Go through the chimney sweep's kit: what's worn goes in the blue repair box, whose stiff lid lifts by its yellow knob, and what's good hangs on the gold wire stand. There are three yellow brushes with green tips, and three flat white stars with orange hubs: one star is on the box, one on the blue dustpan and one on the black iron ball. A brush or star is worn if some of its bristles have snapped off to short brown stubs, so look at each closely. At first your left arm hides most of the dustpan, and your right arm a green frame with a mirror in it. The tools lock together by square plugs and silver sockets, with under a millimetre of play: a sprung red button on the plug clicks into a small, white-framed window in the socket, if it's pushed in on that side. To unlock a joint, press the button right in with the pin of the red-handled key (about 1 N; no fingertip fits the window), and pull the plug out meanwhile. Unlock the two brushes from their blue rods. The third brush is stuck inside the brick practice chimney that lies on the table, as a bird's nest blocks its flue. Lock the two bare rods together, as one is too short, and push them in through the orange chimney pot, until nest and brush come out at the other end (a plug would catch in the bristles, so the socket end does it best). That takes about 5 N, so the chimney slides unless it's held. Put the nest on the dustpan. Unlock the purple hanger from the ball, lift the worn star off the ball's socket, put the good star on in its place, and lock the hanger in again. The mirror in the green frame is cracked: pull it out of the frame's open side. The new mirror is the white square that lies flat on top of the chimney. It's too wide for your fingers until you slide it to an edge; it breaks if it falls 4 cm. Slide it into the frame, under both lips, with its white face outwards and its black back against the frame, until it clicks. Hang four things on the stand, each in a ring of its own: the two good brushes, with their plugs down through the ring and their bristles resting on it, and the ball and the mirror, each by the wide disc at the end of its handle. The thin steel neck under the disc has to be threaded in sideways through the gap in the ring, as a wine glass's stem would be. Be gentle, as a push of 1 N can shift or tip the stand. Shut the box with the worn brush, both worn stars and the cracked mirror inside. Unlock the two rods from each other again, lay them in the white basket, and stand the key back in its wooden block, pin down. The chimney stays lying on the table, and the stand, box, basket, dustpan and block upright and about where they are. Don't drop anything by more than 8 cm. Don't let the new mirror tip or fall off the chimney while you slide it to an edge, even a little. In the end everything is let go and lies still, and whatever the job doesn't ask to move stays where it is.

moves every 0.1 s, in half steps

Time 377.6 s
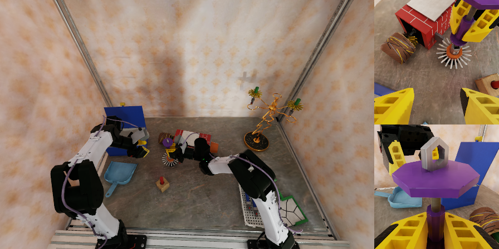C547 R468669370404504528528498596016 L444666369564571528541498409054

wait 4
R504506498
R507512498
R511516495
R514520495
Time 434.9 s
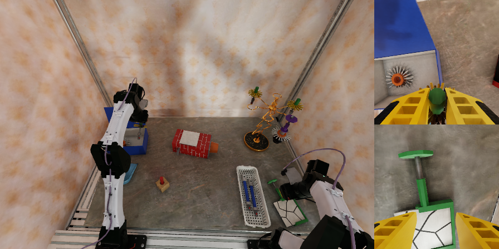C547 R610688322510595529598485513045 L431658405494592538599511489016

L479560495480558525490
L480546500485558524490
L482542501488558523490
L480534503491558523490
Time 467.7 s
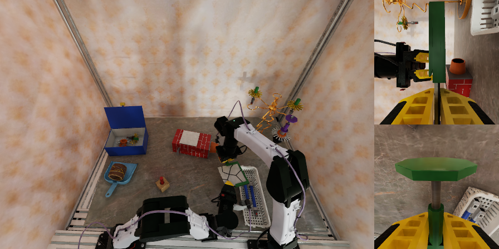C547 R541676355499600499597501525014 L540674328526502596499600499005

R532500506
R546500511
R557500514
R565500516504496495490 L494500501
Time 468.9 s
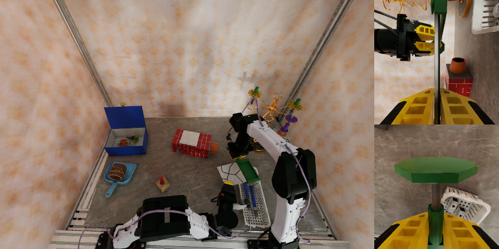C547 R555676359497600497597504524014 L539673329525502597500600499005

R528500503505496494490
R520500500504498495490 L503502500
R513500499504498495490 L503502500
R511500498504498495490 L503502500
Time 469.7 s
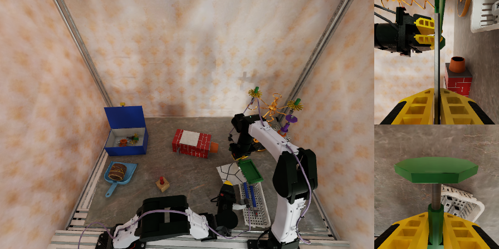C547 R558677359499600496597502526014 L539674329525502597499600498005

R502494507507500500490 L504498501
R500492507507500500490 L503496500
R499494509506500502490 L503496500
R497498508 L503496500
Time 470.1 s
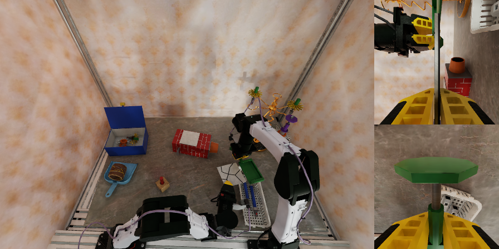C547 R558676359500600498597501526014 L539674329526502597499600498005

R496502505
R498502503
hold
hold
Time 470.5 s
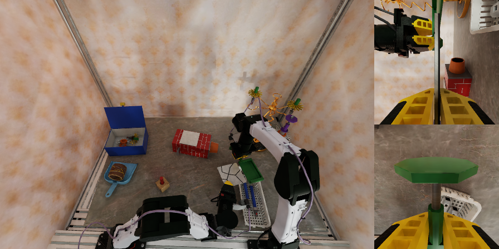C547 R558676360499600499597501526014 L539674329526502597499600498005

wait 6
L472488494
L444480489
L420474484
L441478486
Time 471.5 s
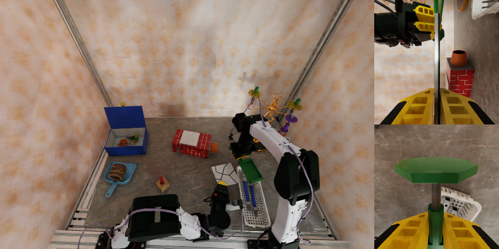C547 R558676360499600499597501526014 L531671328526503596496600498005

L443482500500492490496
L435490517497484488496
L417494529492478487496
L432492525492478487496
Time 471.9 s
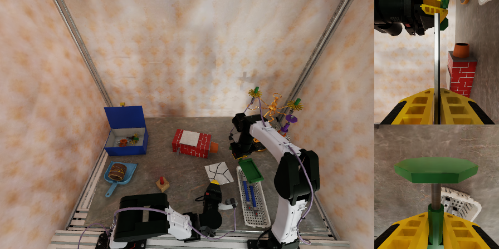C547 R558676360499600499597501526014 L523668328524504597500600496005

L427496536491474489496
L420508538491472491496
L404516546489468495496
L420516538491470496496
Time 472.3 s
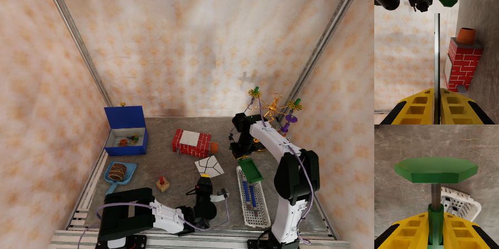C547 R558676360499600499597501526014 L513666334515507599508599492005

L421512537491470496496
L417514536491470496496
L402514543488468496496
L416514533491472499496
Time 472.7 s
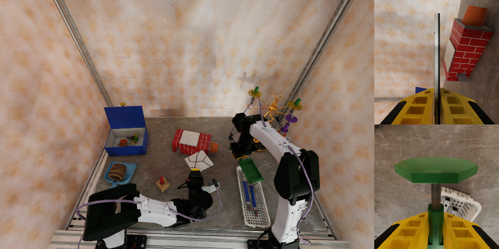C547 R558676360499600499597501526014 L502664340504511599514598488005

L418516531491472499496
L418520531490472500496
L403518541488468499496
L420516531490474500496
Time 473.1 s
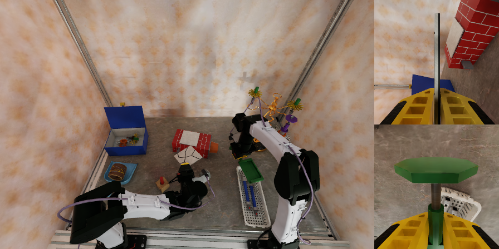C547 R558676360499600499597501526014 L491663346492516598520597486005

L424516529490476497496
L426518530488478499496
L413514538487474498496
L429512530490478497496
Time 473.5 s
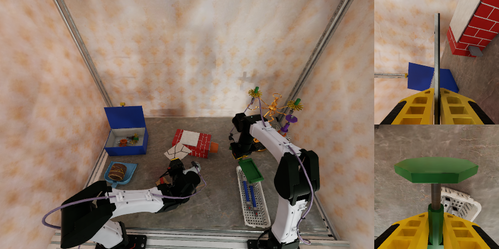C547 R558676360499600499597501526014 L479663352482521596525595484005

L433510528490478497496
L432508532488478496496
L419502540489472495496
L438494534492478494496
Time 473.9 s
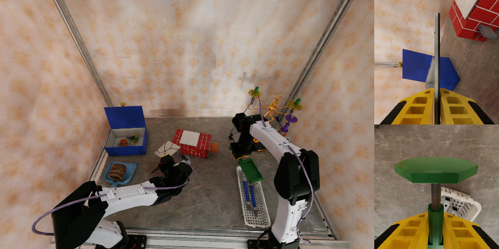C547 R558676360499600499597501526014 L467664357472528592529594480005

L444490533493478492496
L441490536493478492496
L424488543491474491496
L440488535495478494496
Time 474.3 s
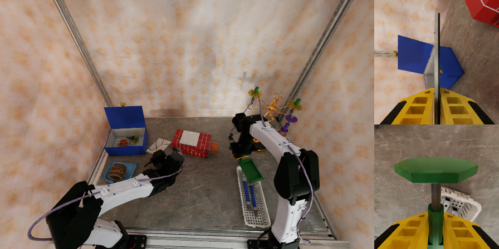C547 R558676360499600499597501526014 L457664362464534587535591479005

L444486533496478492496
L441488536494478491496
L428486544493474490496
L440490535495478494496
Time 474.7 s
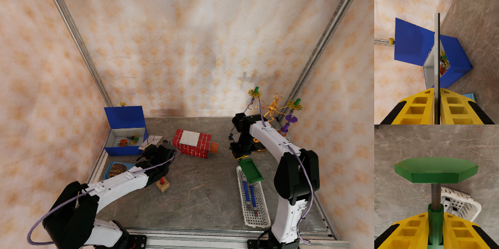C547 R558676360499600499597501526014 L446662367456538581542589481005

L442494535492480494496
L440500538489480495496
L429496547488476493496
L440502538491478496496
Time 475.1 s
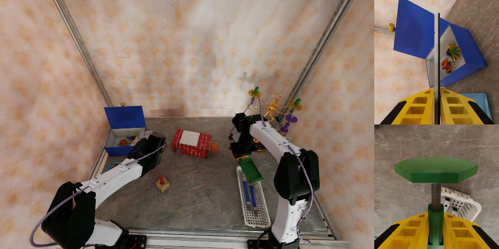C547 R558676360499600499597501526014 L436658373450543576549586483005

L443514538487480498496
L440520538482478497496
L427514549482474494496
L439512540488478496496
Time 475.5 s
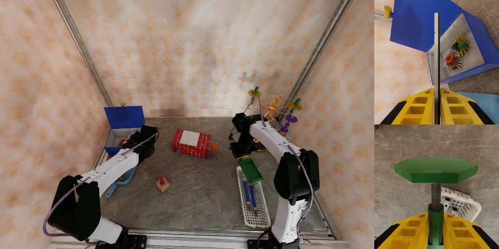C547 R558676360499600499597501526014 L426657378445549568554583484005

L441514536486478495496
L438518537484478495496
L427516549483474493496
L436518537485478497496
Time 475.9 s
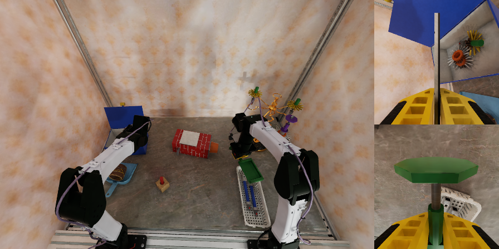C547 R558676360499600499597501526014 L416656384440554560559580487005

L436522533484478495496
L434526536482478494496
L424524546482474494496
L429554540484476495496
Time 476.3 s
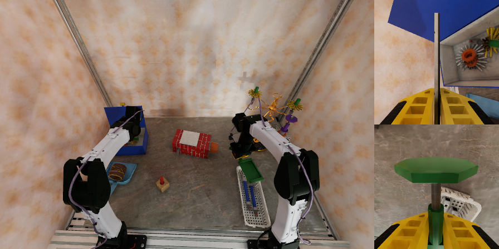C547 R558676360499600499597501526014 L406655390437559551564577490005

L447586528486484499496
L471610519486492499496
L480612520490494500496
L482604521494496501496
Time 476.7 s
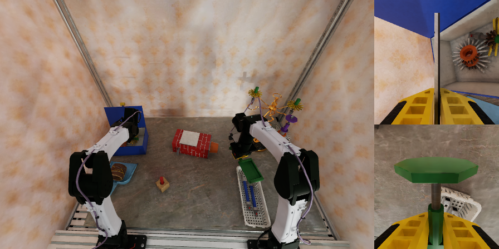C547 R558676360499600499597501526014 L402665392437563546565575488005

L483578520498496503496
L483566520499496504496
L483560520501496506496
L483564517498496506496
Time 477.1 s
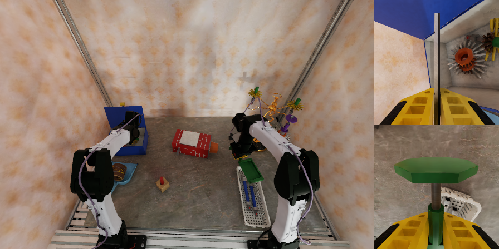C547 R558676360499600499597501526014 L401670393437562547566574490005

L482568511495496506496
L482564511494496505496
L483560510494496505496
L485558511494496505496
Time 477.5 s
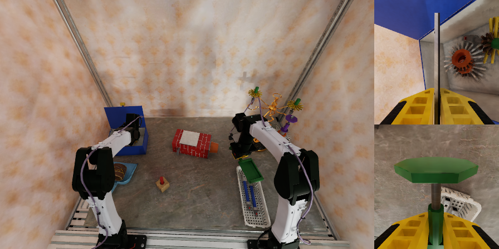C547 R558676360499600499597501526014 L401674394437562547566574490005

L484558508494496505496
L485560507494496505496
L485554504492496507496
L485548504492496507496
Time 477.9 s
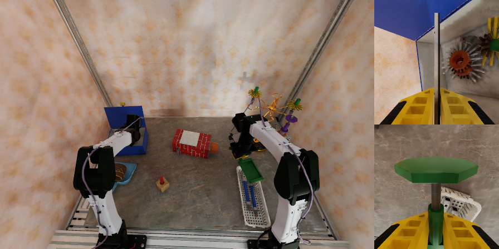C547 R558676360499600499597501526014 L401676395437562547566574490005

L485544504492496507496
L483544503492496507496
L484544501492496507496
L484544501492496507496
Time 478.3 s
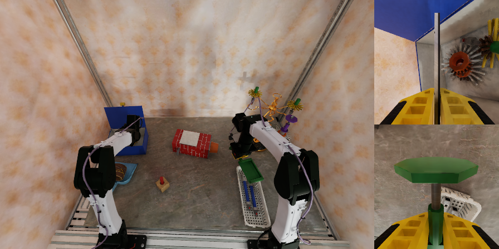C547 R558676360499600499597501526014 L400678395437562547566574491005

L487540498491496506496
L488522496494498505496
L491502499
L493494500
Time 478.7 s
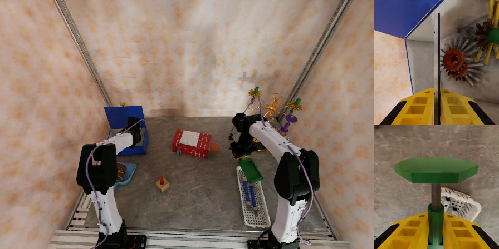C547 R558676360499600499597501526014 L399682395436563544565575488005

L496494499
L498496499
hold
hold
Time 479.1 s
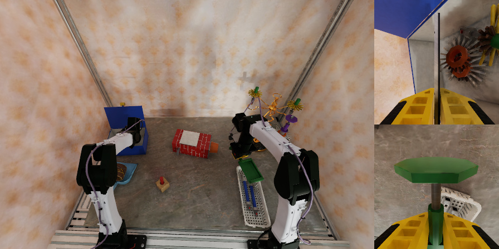C547 R558676360499600499597501526014 L399682395435562544565576489005

hold
L501498498500500500516
L501498498500500500516
L501500498500500500513
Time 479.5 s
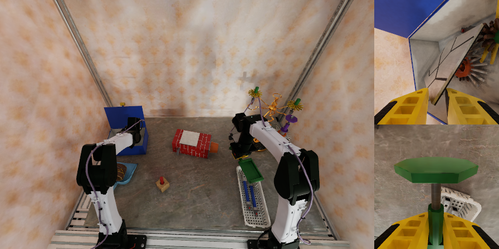C547 R558676360499600499597501526014 L399682395434561544564576489019

hold
hold
hold
L527470483
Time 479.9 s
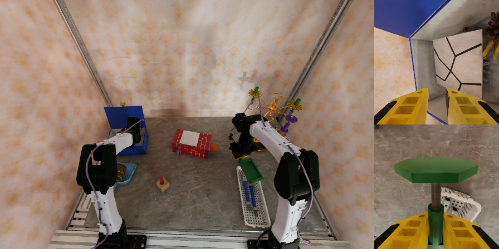C547 R558676360499600499597501526014 L398681395434561544564576490020

L552438466
L573430461499500492500
L592426468503502485500
L578440478505500484500
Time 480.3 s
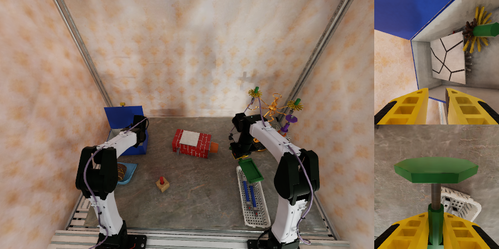C547 R558676360499600499597501526014 L409675392437563546565575487020

L576462484503498480510
L581478487502498474510
L592482493502500470505
L601490497500504466506
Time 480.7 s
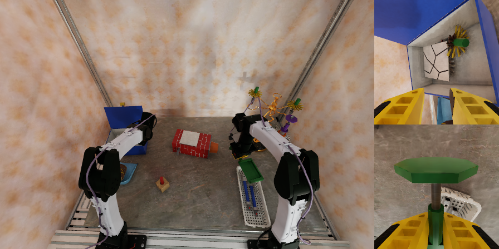C547 R558676360499600499597501526014 L421671392443566548571569489030

L604500497497504463506
L602508495496504465500
L605518495494504464507
L606526493492504464506
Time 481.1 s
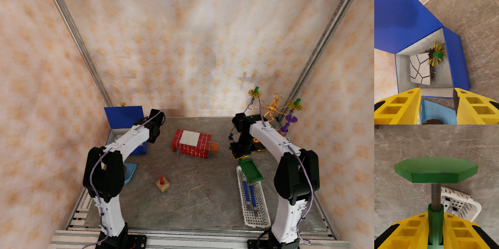C547 R558676360499600499597501526014 L435669393454572553580559489039

L605528495489504465500
L607524496489504465506
L607522496492504464506
L606522493492506464500
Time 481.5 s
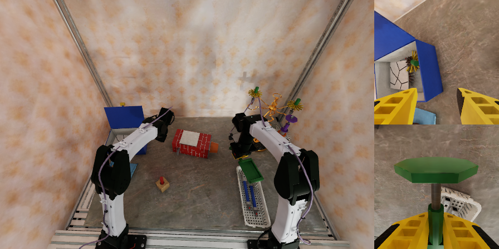C547 R558676360499600499597501526014 L450670395466577554587548486046

L608522492490506466507
L608520495490506466507
L608520495490506466500
L609522493489506465506
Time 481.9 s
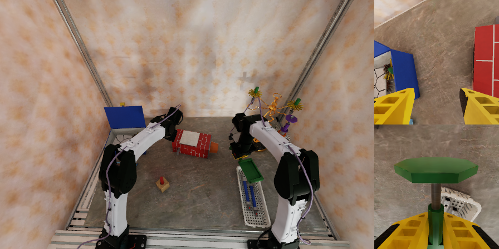C547 R558676360499600499597501526014 L465671396479580556592536483053

L609522493489506465506
L608520495490506466500
L609520493490506466507
L609518493490506466506
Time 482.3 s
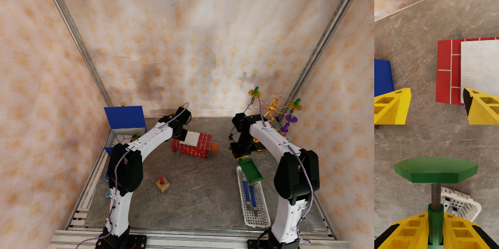C547 R558676360499600499597501526014 L479672396492582557595523480062

L606516493490506466500
L582514493490504473500
L574514494490504476506
L565514496492504477506
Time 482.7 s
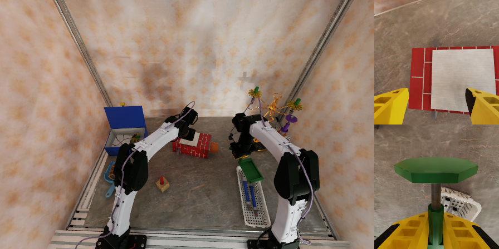C547 R558676360499600499597501526014 L489672397501582557597513479067

L564514494491504479500
L562514493493504480500
L560510496494504481500
L552510496495504484500
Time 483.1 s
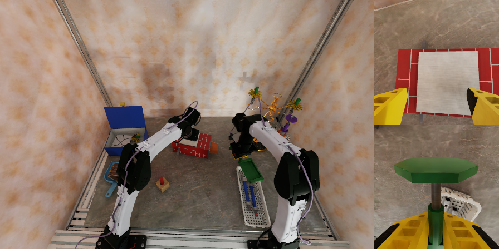C547 R558676360499600499597501526014 L494673396506583556597508478069

L550508499495504484500
L548508498495504484500
L548508498495506484500
L547508497495506484500
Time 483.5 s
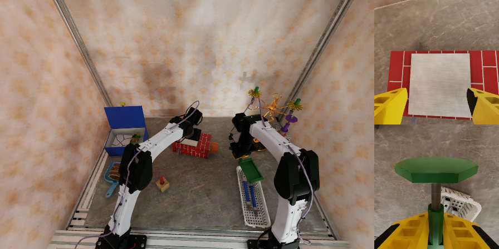C547 R558676360499600499597501526014 L497673397508583556597506478069

L543506499496506485500
L538506498497504488500
L534506498495504489500
L533506499495504489500
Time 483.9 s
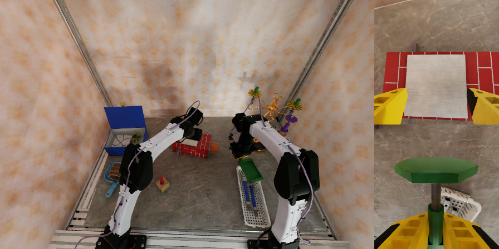C547 R558676360499600499597501526014 L498673397510582556597504477069

L531506498495504489500
L530508497495504489500
L524508495496504492500
L518506496496502495500
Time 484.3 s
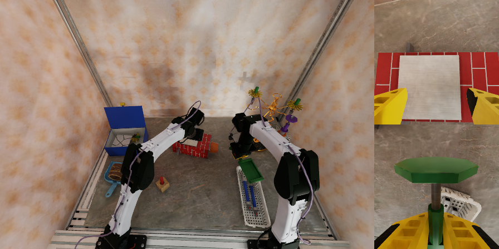C547 R558676360499600499597501526014 L501674397513583555597501476069

L510500500
hold
hold
L494502498
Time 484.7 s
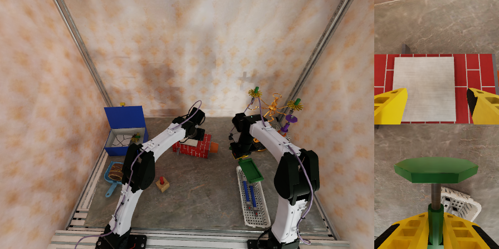C547 R558676360499600499597501526014 L503674397514583555597499476069

L494502498
L494502498
L496502499
L496502499
L497502498
L497502498
L497502498
L497502498
L497502498
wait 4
L505510504503500512500
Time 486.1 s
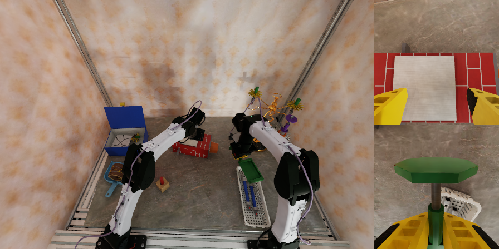C547 R558676360499600499597501526014 L502674396514583554597500476069

L507518508506500522500
L507518510506500522500
L502522507507500525500
L494520508508498523500
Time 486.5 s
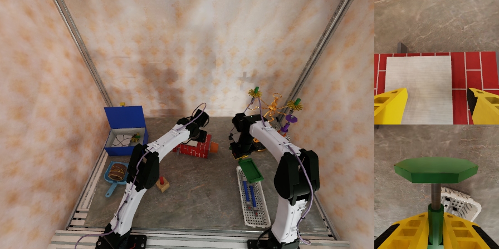C547 R558676360499600499597501526014 L505678397509583554597506476069

L492514511509498521500
L492514511507498518500
L493514510507500515500
L492514507506500512500
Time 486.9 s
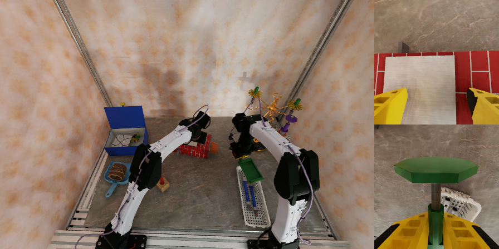C547 R558676360499600499597501526014 L504680397505583555597510477069

L492516507506500509500
L494516505506500509500
L494514505506500509500
L497510508507500508500
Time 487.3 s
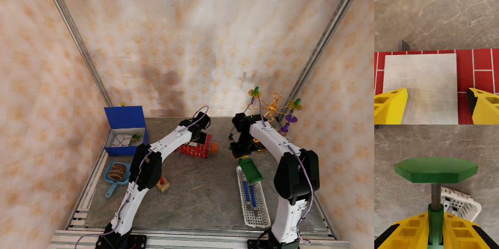C547 R558676360499600499597501526014 L504681397504584555597511477069

L496508509507500508500
L497508508507500508500
L497508508507500508500
L498508506505500506500
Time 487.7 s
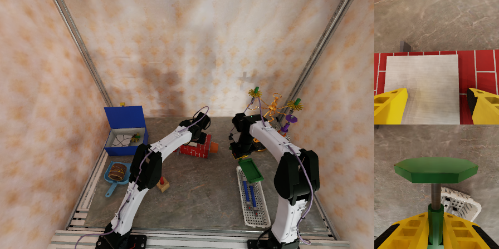C547 R558676360499600499597501526014 L504681398502583556596513477069

L499506504504502505500
L499504504
L499506502
L500504500
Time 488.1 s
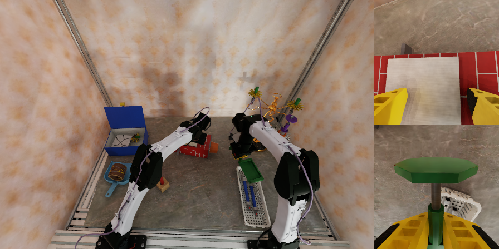C547 R558676360499600499597501526014 L504681398501582558596515476069

L500504500
hold
hold
hold
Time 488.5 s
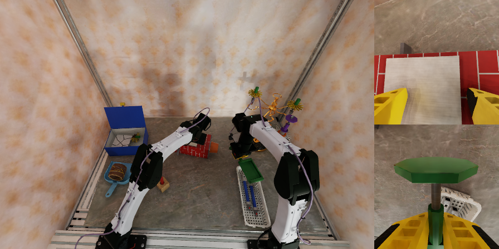C547 R558676360499600499597501526014 L504682398501582557596515476069

hold
L489498502
L476498505
L467498508
L458498504
L446498506
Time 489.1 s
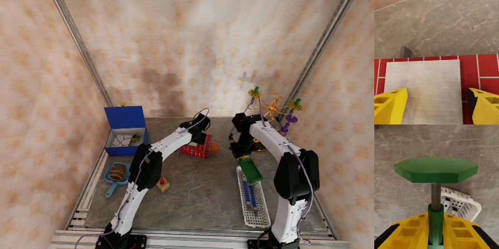C547 R558676360499600499597501526014 L503682400503580560596515476069

L439498505494498501500
L436498503493500502500
L436498500493500502500
L436498500492500504500
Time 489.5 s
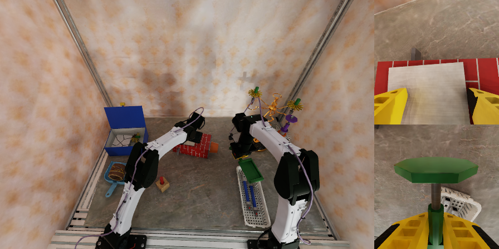C547 R558676360499600499597501526014 L498682402503580560596514476069

L434498499490500503500
L437500498490500503500
L440500494490500503500
L447498491492500504500
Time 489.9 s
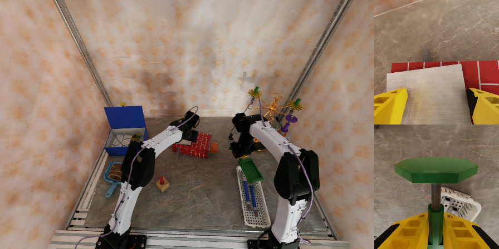C547 R558676360499600499597501526014 L492682404503580560596514477069

L457498488492500504500
L458498489492500504500
L455500490490500503500
L451498489490500503500
